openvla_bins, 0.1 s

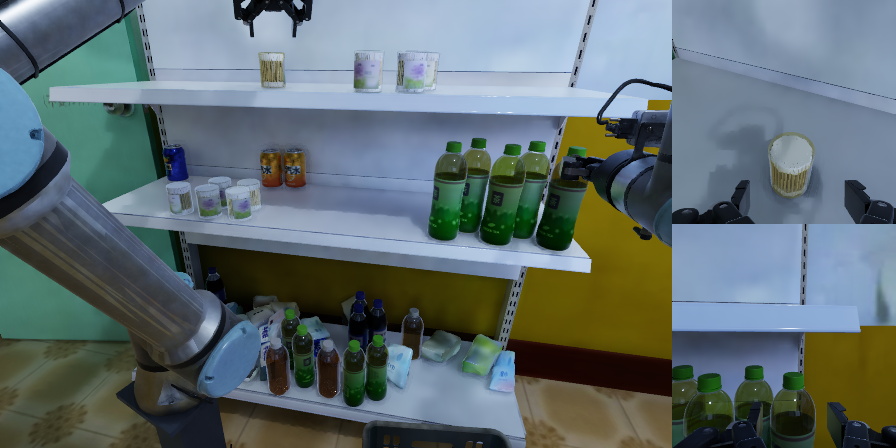R 425 -100 595, 29 -32 90, 96 11 -27, 56. L -128 -389 737, -17 27 95, 97 -10 20, 79. Camera 908, -1 -92 -40

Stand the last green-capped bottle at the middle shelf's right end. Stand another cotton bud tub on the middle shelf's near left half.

128 128 128 128 128 128 163 125 129 142 128 128 128 232
